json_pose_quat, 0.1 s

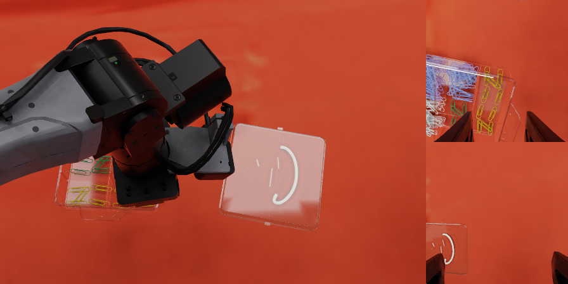R 301 -340 268, 35 9 -93, -15 -98 -15, 83. L 198 48 120, 4 -3 -100, -99 -16 -3, 41. Camera 3 -8 712, 38 -3 -92, -1 -100 3
{"right": {"position": [0.301, -0.340, 0.268], "rotation": [0.061, -0.979, 0.089, -0.172], "gripper": 0.083}, "left": {"position": [0.198, 0.048, 0.120], "rotation": [0.001, 0.761, -0.649, 0.026], "gripper": 0.041}}

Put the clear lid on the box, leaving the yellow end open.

{"right": {"position": [0.314, -0.318, 0.235], "rotation": [0.118, -0.969, 0.182, -0.117], "gripper": 0.075}, "left": {"position": [0.194, 0.008, 0.094], "rotation": [0.025, 0.835, -0.545, 0.074], "gripper": 0.048}}
